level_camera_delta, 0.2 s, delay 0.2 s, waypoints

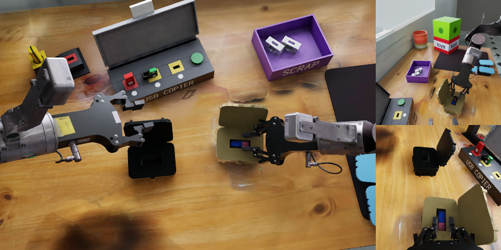R 122 762 257, -85 51 14, 5 -19 98, 20. L -78 602 245, 83 43 35, 39 0 -92, 34. Camera 812, 0 93 36, 100 0 0

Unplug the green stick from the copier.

R508473485508488493502 L500500500500500500500
